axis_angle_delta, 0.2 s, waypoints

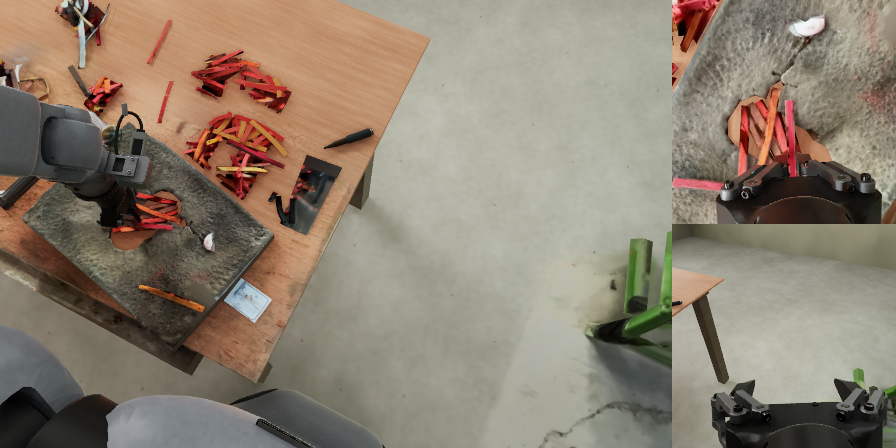R 304 -446 245, 75 30 -58, 39 -92 3, 90. L 292 436 18, 0 0 -100, -94 -35 0, 9. Camera 129 -37 962, 31 16 -94, 44 -90 0

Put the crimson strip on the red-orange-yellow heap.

left position: 0.1 0.0 0.0; rotation: -0.91 -0.15 0.39 0.2; gripper: 0.2
